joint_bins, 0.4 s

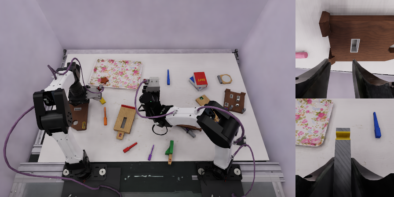R joints 55 107 59 25 51 20, 371 4 122, 97 2 -24, 2 -100 -1, 18. L joints 8 107 78 -58 0 93, 345 392 60, 5 1 -100, -100 -8 -5, 38. Camera -189 24 952, 53 -1 -85, 0 -100 0

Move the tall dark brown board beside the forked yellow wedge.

128 128 128 128 128 128 0 128 128 128 128 128 128 110
